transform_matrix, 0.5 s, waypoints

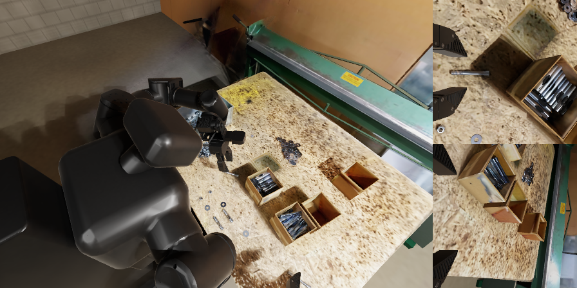R 269 -443 123, 76 32 -57, 39 -92 0, 108. L 320 59 74, 17 -23 -96, -82 -58 -1, 51. Camera 14 -276 853, 35 48 -81, 81 -59 0
right matrix: 0.522 0.395 0.756 0.269 0.226 -0.919 0.323 -0.443 0.822 0.002 -0.569 0.123; gripper: 0.108
left matrix: 0.550 -0.818 0.169 0.320 -0.786 -0.575 -0.226 0.059 0.282 -0.008 -0.959 0.074; gripper: 0.051

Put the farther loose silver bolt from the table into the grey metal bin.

left matrix: 0.540 -0.833 0.122 0.321 -0.811 -0.554 -0.188 0.048 0.224 0.003 -0.975 0.050; gripper: 0.050
